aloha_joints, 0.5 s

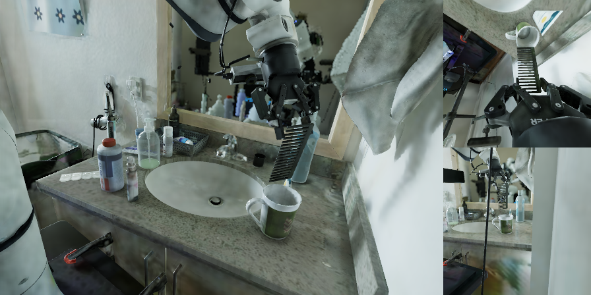R joints -17 -11 -3 -124 -35 104 123, 395 -284 275, -27 -47 -84, 76 -65 12, 59. Camera -48 -370 409, 81 45 -39, 52 -85 10
[-0.297, -0.195, -0.047, -2.166, -0.605, 1.813, 2.140, 0.67]

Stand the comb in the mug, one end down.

[-0.298, -0.027, -0.049, -2.039, -0.624, 1.760, 2.094, 0.22]
